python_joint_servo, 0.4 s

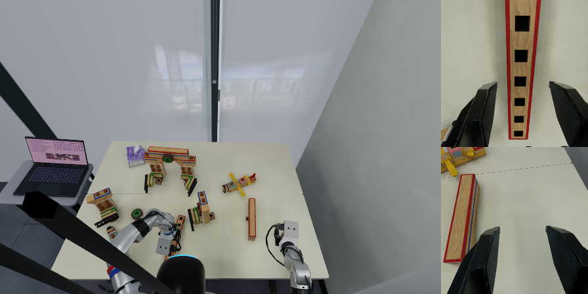R joints 18 -68 -44 -17 84 53 -10, 270 -348 151, 82 -12 -55, -15 -99 -1, 41. L joints -93 51 -85 17 11 -61 -71, 274 104 68, -1 0 -100, 20 98 0, 48. Camera -62 -68 1000, 68 -4 -73, -3 -100 2
right.servo_j([0.313, -1.184, -0.773, -0.296, 1.468, 0.919, -0.174])
right.gripper.move(0.041)
left.servo_j([-1.630, 0.896, -1.487, 0.303, 0.198, -1.069, -1.231])
left.gripper.move(0.048)

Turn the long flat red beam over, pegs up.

left.servo_j([-1.527, 0.876, -1.445, 0.276, 0.385, -1.017, -1.122])
left.gripper.move(0.047)
